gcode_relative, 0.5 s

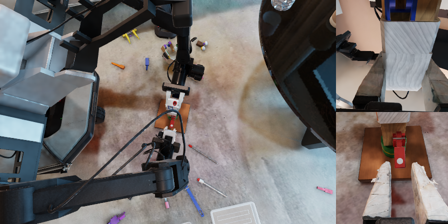R 306 -70 83, 20 91 -37, 97 -23 -2, 22. L 316 11 158, -21 -98 0, 98 -21 2, 40. Camera 298 -308 987, 0 33 -94, 100 0 0

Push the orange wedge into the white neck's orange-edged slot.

T1 G91 G1 X0.0 Y0.0 Z0.0 A0.0 B0.0 C0.0 S21.1
T2 G91 G1 X0.6 Y-0.1 Z-1.0 A-0.3 B-0.4 C0.1 S55.1
